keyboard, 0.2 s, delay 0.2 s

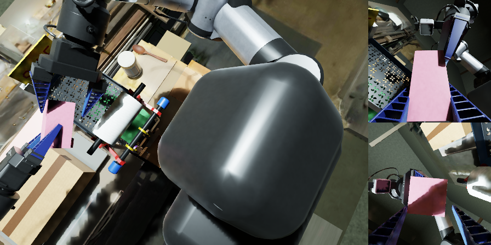R -271 472 117, -41 44 -80, 68 73 5, 83. L -300 491 83, 47 17 86, 65 -73 -21, 54. Camera 950, 0 98 18, 100 0 0

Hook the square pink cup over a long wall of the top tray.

R> d7 f28 w31 k3 e7 l4 z17 L> a18 f12 s12 k12 q9 l10 x40
